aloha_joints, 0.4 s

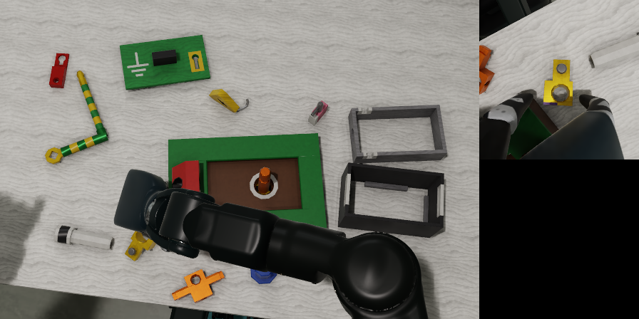R joints -88 -2 90 22 -10 3 34, 395 170 45, -7 2 -100, 41 91 -1, 54, tips -5 55 202, 1 121 199, -12 80 139, -35 88 135, -57 99 133. L joints -67 109 -78 -34 1 0 3, 345 359 224, 16 -29 -94, 96 -16 21, 48, tips -17 71 180, -7 172 173, 5 111 123, 28 117 119, 51 127 115. Camera 196 -3 1006, 33 5 -94, 14 -99 0
[-1.170, 1.905, -1.363, -0.593, 0.022, 0.003, 0.044, 0.50, -0.017, 0.071, 0.180, -0.007, 0.172, 0.173, 0.005, 0.111, 0.123, 0.028, 0.117, 0.119, 0.051, 0.127, 0.115, -1.541, -0.036, 1.568, 0.376, -0.176, 0.058, 0.598, 0.57, -0.005, 0.055, 0.202, 0.001, 0.121, 0.199, -0.012, 0.080, 0.139, -0.035, 0.088, 0.135, -0.057, 0.099, 0.133]

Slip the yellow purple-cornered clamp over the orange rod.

[-1.170, 1.905, -1.363, -0.593, 0.022, 0.003, 0.044, 0.55, -0.016, 0.072, 0.180, -0.007, 0.171, 0.173, 0.005, 0.111, 0.123, 0.028, 0.117, 0.119, 0.051, 0.127, 0.115, -1.531, -0.032, 1.574, 0.385, -0.182, 0.055, 0.591, 0.56, -0.005, 0.055, 0.202, 0.001, 0.121, 0.199, -0.012, 0.080, 0.138, -0.035, 0.088, 0.135, -0.057, 0.099, 0.133]
